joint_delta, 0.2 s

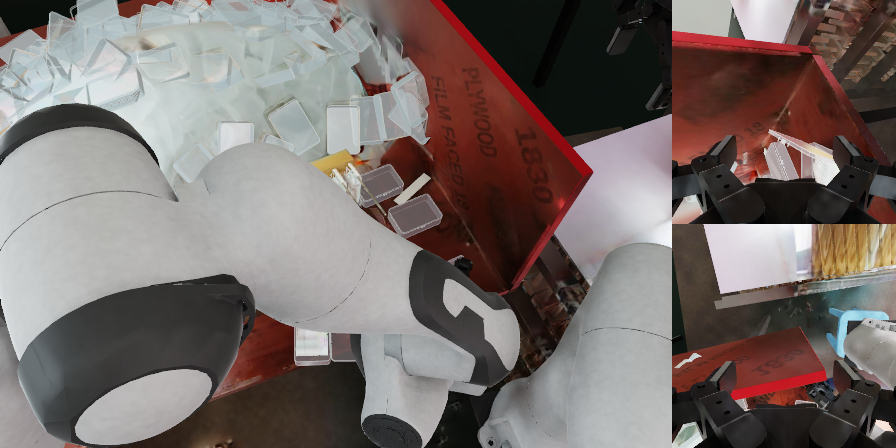R joints 54 -71 -38 -134 -37 71 71, 286 -415 430, -1 1 -100, -100 -1 1, 85. L joints -62 22 -15 -136 130 133 -112, 215 -238 85, 67 -55 -49, -40 29 -87, 85. Camera -111 29 900, 50 -11 -86, -22 -98 0

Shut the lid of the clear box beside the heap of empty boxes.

L518465506476497530519499
